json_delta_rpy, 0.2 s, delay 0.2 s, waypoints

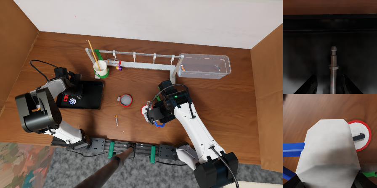R 174 -125 145, -8 24 -97, 86 51 5, 41. L 309 370 19, 26 2 -97, 5 -100 0, 25. Camera 17 -44 871, 34 2 -94, 10 -100 1

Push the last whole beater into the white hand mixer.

{"right": {"position": {"x": -0.1, "y": 0.3, "z": 0.7}, "rotation": {"roll": 0.2, "pitch": 0.2, "yaw": 0.1}, "grip": 0.00}, "left": {"position": {"x": 10.0, "y": 1.0, "z": 20.0}, "rotation": {"roll": -0.3, "pitch": 0.3, "yaw": -0.2}, "grip": 0.00}}
